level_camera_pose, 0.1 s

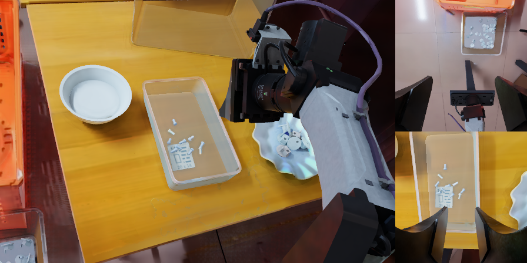R 233 552 424, -26 77 58, 95 11 29, 37. L -340 394 178, -14 88 45, 95 0 31, 87. Camera 704, 24 81 53, 96 -29 0
R558638356474577558595511529037 L415599294486588545595500531087

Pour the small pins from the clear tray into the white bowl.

R560643364468566568594511534033
